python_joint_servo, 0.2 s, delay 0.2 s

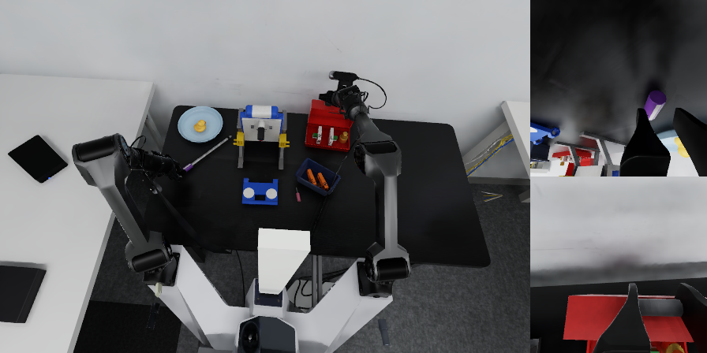R joints 9 145 -124 -17 33 25, 639 -234 146, 67 -6 -74, -9 -100 -1, 40. L joints 23 121 -50 -69 31 -53, 358 340 44, 36 -35 -86, 69 72 -1, 33. Camera -150 14 988, 46 1 -89, 5 -100 2
right.servo_j([0.154, 2.532, -2.157, -0.290, 0.576, 0.437])
right.gripper.move(0.040)
left.servo_j([0.409, 2.114, -0.875, -1.201, 0.537, -0.922])
left.gripper.move(0.033)

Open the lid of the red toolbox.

right.servo_j([0.151, 2.606, -2.275, -0.279, 0.601, 0.409])
right.gripper.move(0.037)
left.gripper.move(0.034)
